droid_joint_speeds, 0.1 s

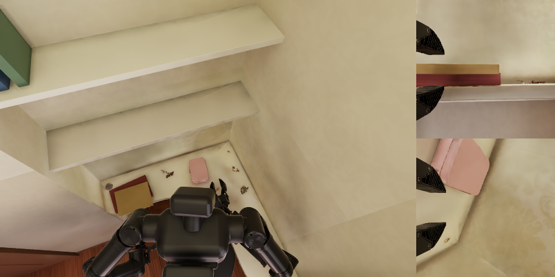R joints 34 -36 33 -131 10 16 -32, 326 -109 99, 95 18 -26, 28 -87 41, 43. L joints 47 40 -33 -93 -33 33 84, 131 363 26, 97 20 11, 10 5 -99, 46. Camera -134 -50 1417, 51 0 -86, 1 -100 1

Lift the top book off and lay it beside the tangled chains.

[0.32, 0.09, -0.43, -0.26, -0.64, -0.15, -0.06, 0.58, 0.13, -0.24, 0.27, 0.08, -0.23, -0.17, -0.09, 0.57]
